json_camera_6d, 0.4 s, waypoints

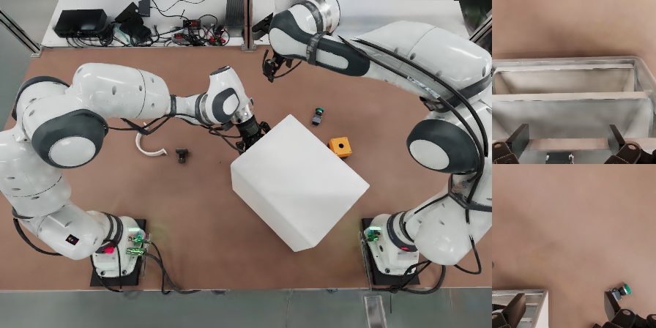R 122 -324 881, 1 35 94, 72 -65 23, 85. L 62 -41 957, 39 69 60, 73 -63 25, 85. Camera 1029, -1 -36 -93
{"right": {"position": [0.122, -0.324, 0.881], "rotation": [-0.690, -0.675, 0.261, 0.724, -0.649, 0.235], "gripper": 0.085}, "left": {"position": [0.062, -0.041, 0.957], "rotation": [-0.559, -0.343, 0.755, 0.731, -0.634, 0.254], "gripper": 0.085}}

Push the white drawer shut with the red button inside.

{"right": {"position": [0.123, -0.323, 0.880], "rotation": [-0.689, -0.676, 0.260, 0.725, -0.648, 0.235], "gripper": 0.085}, "left": {"position": [0.024, -0.075, 0.955], "rotation": [-0.570, -0.363, 0.737, 0.724, -0.645, 0.243], "gripper": 0.085}}
